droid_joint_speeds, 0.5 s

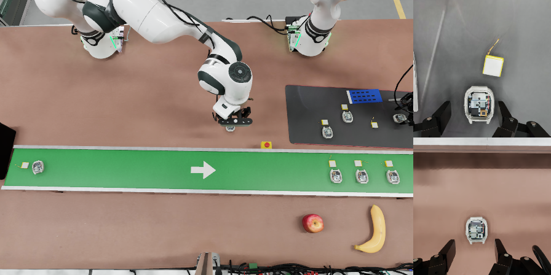R joints 50 55 8 -63 -8 119 59, 431 114 78, 0 0 -100, 1 -100 0, 58. L joints 11 27 27 -129 -24 150 -36, 396 883 22, -2 0 -100, 100 7 -2, 67. Camera 859 22 1055, -33 -1 -94, 0 100 -2

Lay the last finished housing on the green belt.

[0.00, 0.00, 0.00, 0.00, 0.00, 0.00, 0.00, 0.35, 0.02, -0.01, -0.01, 0.00, 0.00, 0.00, 0.00, 0.26]
